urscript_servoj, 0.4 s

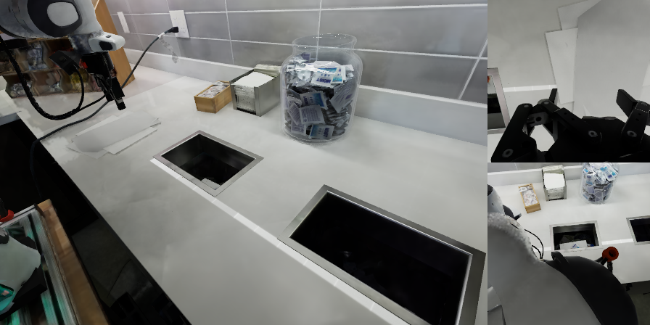R joints 14 -4 16 -139 6 138 25, 416 257 121, 0 7 -100, 0 100 7, 88. Camera 224 -575 404, 51 61 -61, 71 -70 -11
servoj([0.2485, -0.0660, 0.2812, -2.4310, 0.1071, 2.4092, 0.4363])
rq_move(1)

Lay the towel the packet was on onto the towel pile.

servoj([0.2437, -0.0610, 0.2889, -2.4233, 0.1098, 2.4063, 0.4358])
rq_move(0)
